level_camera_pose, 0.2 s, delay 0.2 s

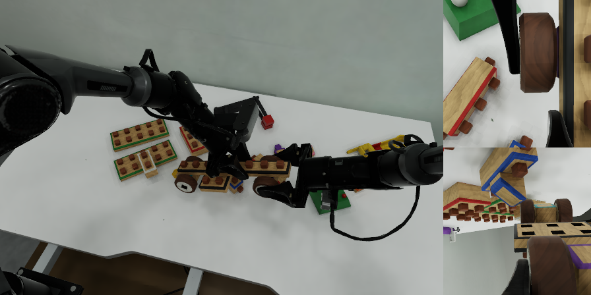R 98 496 276, -84 50 21, -30 -11 -95, 75. L 48 492 293, 61 74 -28, -30 -11 -95, 31. Camera 643, 0 82 57, 100 0 0
R524624319416550521470489405075 L512623323561574472470489405031

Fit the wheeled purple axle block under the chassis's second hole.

R524624319416550521470489405086 L512623323561574472470489405001
